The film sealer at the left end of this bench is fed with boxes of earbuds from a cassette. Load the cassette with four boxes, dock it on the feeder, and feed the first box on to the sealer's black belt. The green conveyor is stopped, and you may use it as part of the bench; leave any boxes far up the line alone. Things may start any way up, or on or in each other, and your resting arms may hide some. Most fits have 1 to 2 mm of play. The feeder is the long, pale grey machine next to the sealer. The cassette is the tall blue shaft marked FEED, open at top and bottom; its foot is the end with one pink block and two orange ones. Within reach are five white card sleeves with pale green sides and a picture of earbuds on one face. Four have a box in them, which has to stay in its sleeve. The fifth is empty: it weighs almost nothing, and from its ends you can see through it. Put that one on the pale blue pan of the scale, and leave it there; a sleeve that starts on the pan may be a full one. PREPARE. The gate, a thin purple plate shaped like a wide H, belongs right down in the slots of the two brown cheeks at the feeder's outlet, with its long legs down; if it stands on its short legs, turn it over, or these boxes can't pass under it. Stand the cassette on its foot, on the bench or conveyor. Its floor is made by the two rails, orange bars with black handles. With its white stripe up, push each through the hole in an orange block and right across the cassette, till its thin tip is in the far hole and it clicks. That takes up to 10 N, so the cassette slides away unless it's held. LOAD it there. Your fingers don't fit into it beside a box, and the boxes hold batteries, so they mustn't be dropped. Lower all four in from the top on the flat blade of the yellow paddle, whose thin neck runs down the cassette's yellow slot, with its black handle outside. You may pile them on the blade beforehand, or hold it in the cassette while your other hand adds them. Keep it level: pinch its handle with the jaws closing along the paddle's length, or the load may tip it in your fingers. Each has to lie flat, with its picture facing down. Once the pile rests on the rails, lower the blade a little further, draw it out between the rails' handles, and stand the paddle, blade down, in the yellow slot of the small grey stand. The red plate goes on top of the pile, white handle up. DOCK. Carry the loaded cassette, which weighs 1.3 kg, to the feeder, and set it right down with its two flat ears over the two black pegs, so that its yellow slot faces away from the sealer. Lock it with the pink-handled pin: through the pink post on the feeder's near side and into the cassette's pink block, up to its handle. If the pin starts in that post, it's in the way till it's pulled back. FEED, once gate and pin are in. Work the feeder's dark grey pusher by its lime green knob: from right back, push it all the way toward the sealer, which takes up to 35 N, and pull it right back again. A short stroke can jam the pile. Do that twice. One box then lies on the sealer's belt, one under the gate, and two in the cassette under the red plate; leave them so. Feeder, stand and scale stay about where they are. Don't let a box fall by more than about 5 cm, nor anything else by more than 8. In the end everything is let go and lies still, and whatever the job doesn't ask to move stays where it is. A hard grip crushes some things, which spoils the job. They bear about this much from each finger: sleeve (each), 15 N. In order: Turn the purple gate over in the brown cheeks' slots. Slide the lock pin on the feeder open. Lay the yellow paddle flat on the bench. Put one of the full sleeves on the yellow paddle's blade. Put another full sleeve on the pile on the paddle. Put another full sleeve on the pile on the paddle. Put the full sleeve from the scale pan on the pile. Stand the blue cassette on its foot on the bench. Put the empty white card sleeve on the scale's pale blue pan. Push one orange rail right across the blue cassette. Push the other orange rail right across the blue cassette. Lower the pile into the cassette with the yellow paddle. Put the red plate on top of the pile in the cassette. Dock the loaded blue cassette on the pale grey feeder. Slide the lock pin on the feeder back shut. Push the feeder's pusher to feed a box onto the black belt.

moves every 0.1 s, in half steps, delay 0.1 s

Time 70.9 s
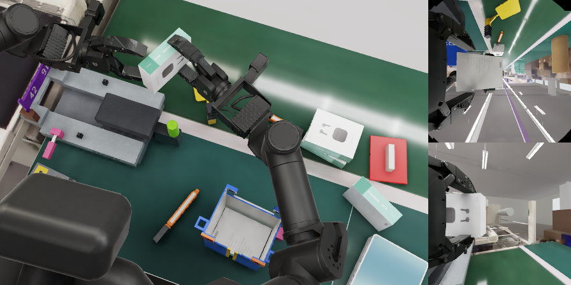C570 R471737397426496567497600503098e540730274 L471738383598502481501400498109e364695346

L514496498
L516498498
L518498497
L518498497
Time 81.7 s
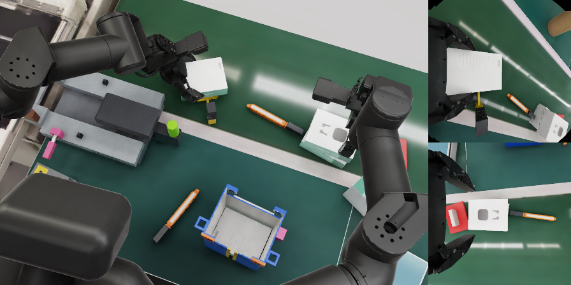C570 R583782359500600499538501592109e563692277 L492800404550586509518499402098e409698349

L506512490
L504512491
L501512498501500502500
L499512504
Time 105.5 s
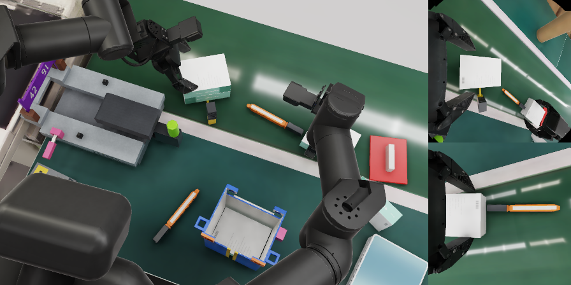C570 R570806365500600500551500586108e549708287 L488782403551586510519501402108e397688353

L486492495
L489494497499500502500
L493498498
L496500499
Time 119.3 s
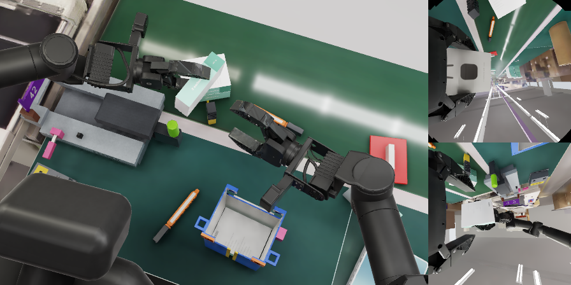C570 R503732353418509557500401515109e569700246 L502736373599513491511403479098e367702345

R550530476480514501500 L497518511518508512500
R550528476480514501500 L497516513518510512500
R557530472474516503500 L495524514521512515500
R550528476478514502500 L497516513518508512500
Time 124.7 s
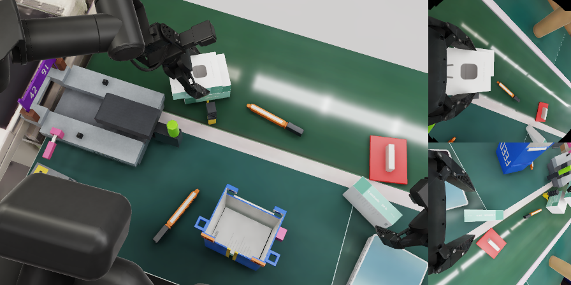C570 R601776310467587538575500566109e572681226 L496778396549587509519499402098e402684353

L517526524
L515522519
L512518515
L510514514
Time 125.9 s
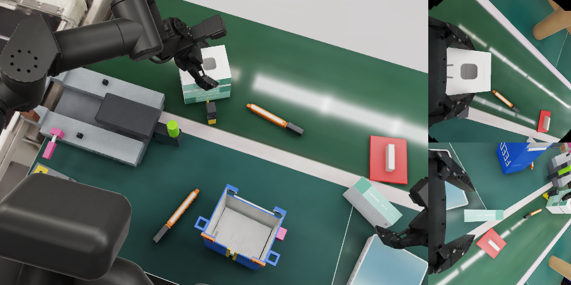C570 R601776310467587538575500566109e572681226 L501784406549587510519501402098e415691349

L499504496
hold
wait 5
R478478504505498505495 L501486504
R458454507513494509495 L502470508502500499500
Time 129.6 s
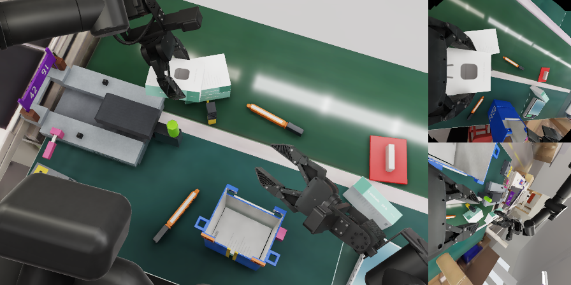C570 R524737333429521567549446569055e571681224 L484760380543585470488472405098e395674353

R434502532521486501500 L480480470492512500500
R435504534521486501500 L480480470490512501500
R433502536523486500500 L480480470490512501500
R433504536521486501500 L480482470492512500500
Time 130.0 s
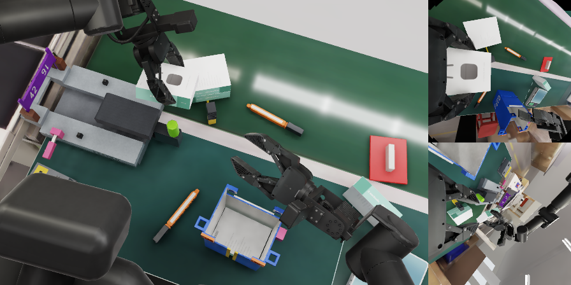C570 R511738339422512562542436565055e571693232 L479756373540583460481465408098e392672353

R436504538520486499500e480576543 L480482470492512500500
R434506538520486499500e474576544 L479480468490512501500
R461504523513494501500 L489488482494506502500
R461504523510492499500 L489488482496506501500
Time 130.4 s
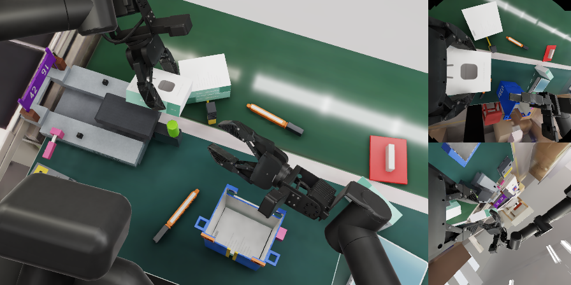C570 R498740345417505555535427559055e567706241 L475753367536580452474458413098e390671353

R450506530516488498500 L483484474492510500500
R436506533518486499500 L478482473490512501500
R461502525510492499500 L488488485494508502500
R471500522508494498500 L491492484496506501500
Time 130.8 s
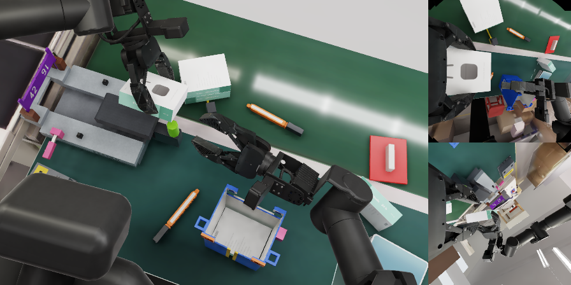C570 R489742349413502549529421555055e563714249 L472750363532578446470454416098e389670353

R470502518510494497500 L491494482496506499500
R467502517510492497500 L491496482494506500500
R475500515506494498500 L493496488494504500500
R479500514506496498500 L495496489
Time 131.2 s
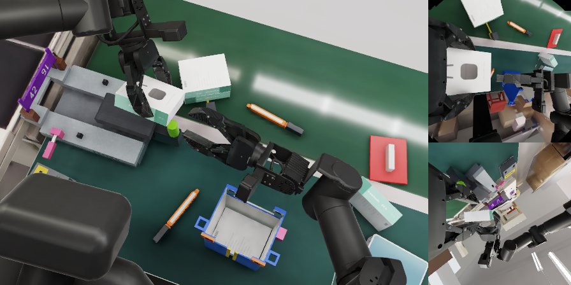C570 R483742353411501545525418551055e560718255 L470749359529576441467450420098e388669353

R482502509 L495498491498502501500
R486500510504498499500 L495498491498504501500
R488500509504496499500 L496496493
R486498508 L498496492498502501500
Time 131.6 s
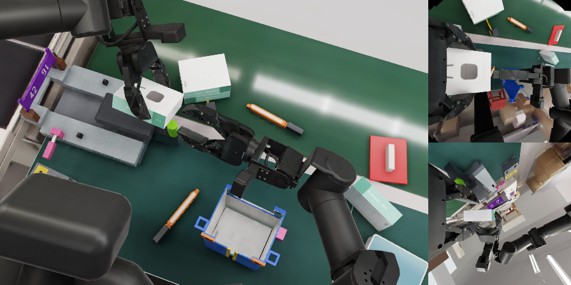C570 R480743355410501543522416549055e558720258 L469749358528575440466449421098e387669353

R486500508504498499500 L498496492496502499500
R489502505 L497498495
R495498503e490510503
Re494510500
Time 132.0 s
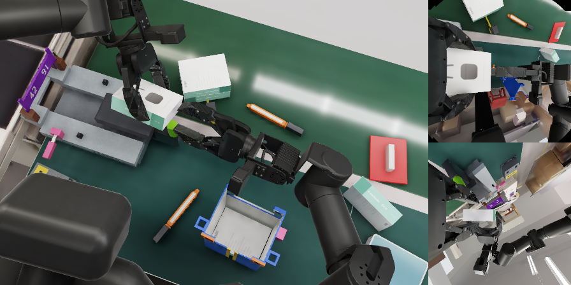C570 R478743356409501541521414548055e556721261 L468748357527574438465448422098e387669353

hold
hold
hold
hold
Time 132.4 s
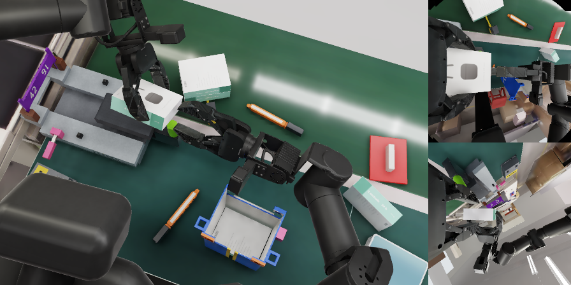C570 R478743356409501542521414547055e556722261 L468748357527573438465448422098e387669353

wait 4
R483504507498498501500
R468506513
R457502518
R459498517
R462496514
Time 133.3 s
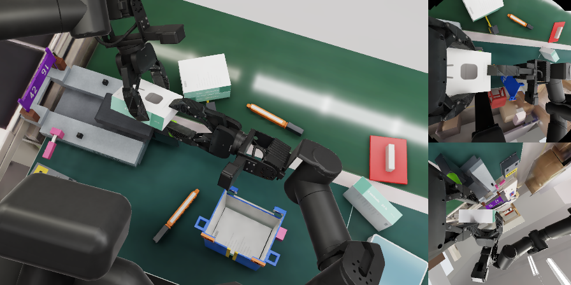C570 R473744359409501541521415549055e554723263 L468748356528573438465447422098e387669353

R477498508
R483498507
R484498509
R481498507
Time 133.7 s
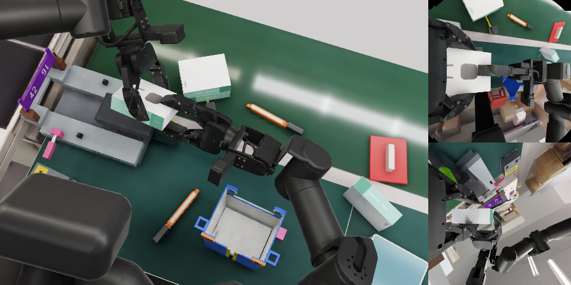C570 R467744361409501541521415549055e551725265 L468748356528573438465447422098e387669353

R483498507
R485498506
R485498506
R485498506
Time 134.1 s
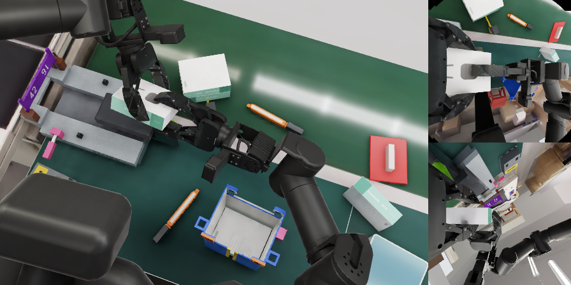C570 R464743362409501541521415548055e550725266 L468748356528573438465447422098e387669353

R490498503
R496498501
Re494506502
hold
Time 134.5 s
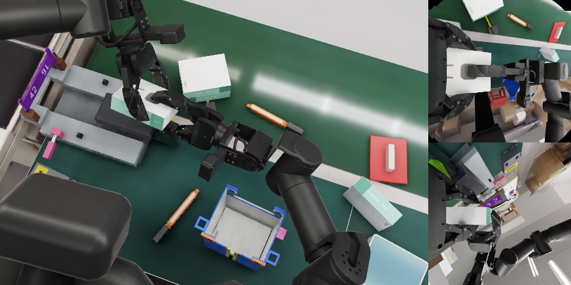C570 R463743363409501541521415548055e550726266 L468748356528573438465447422098e387669353

hold
hold
R500500500501500502495
R500502500501500502495
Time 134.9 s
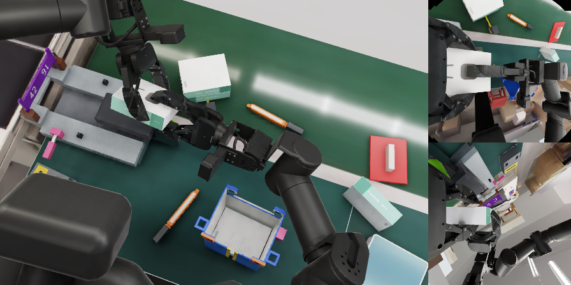C570 R463743363409500541521415548055e549726266 L468748356528573438465447422098e387669353

R500502500500500500492
R500500500500500500492
R500498500500500500492
R500500500500500500492
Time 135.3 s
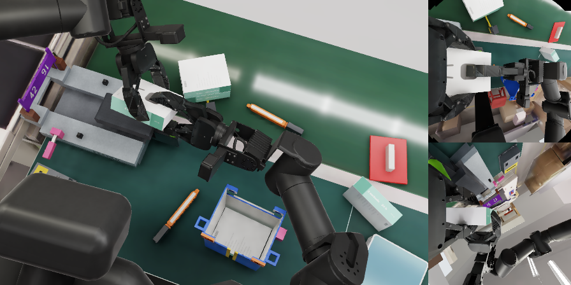C570 R463743363409500541521415548046e549727266 L468748356528573438465447422098e387669353

R500500500500500500492
R502500499500500500492
R500500500500500500492
R500500500500500500494
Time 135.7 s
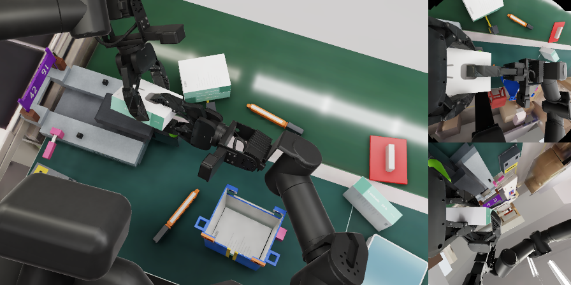C570 R462743363409500540521415548037e549727266 L468748356528573438465447422098e387669353

hold
hold
hold
R500500500500500500506
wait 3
L501500502500500500514
L499500502500500500511
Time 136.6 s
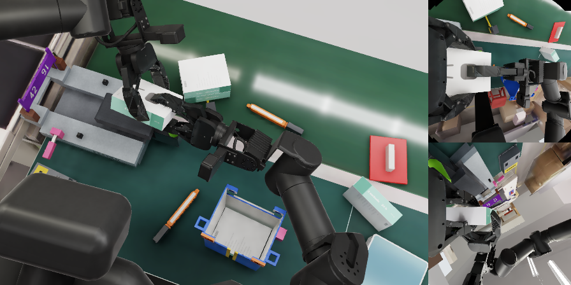C570 R462743363409500540521415548036e549727266 L468748356528573438465447423098e387669353

L496490509502500501510
L492482517502500501505
R502500499 L492476523
R504500501 L490478523
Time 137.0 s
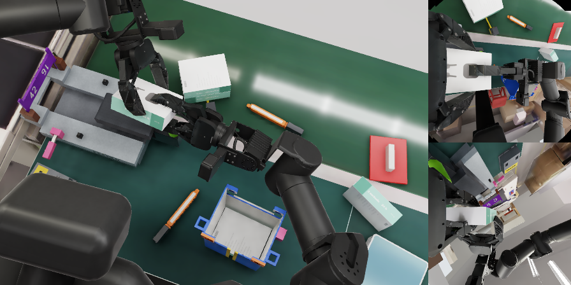C570 R463743363409500541521415548036e549727266 L468746358527574438465448422108e387668353

R503500503486500504500 L488464532
R500498508473498509500 L485450543
R497496505479498508500 L489460538
R498498507477498506500 L494482522515498494500
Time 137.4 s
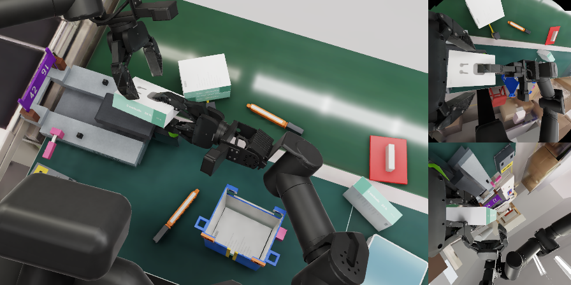C570 R463744364408502540524422558036e549726266 L465738365527574438465448422108e386665352

R498498507468496511500 L493496514527496491500
R498496509464496512500 L489492513532496487500
R496498507464496512500 L489492513534496489500
R497494505466496511500 L487496514534496489500
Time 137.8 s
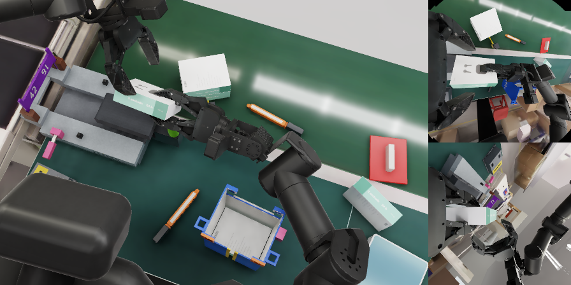C570 R463744366408504538527437573036e550725267 L464737368534581451464463414108e379662351

R497496505466496511500 L489494511532496489500
R498494507464496512500 L489496511532494489500
R498494507464496514500e500500500 L489496513535494491500
R496492509466496513500e498502501 L489496511533496491500
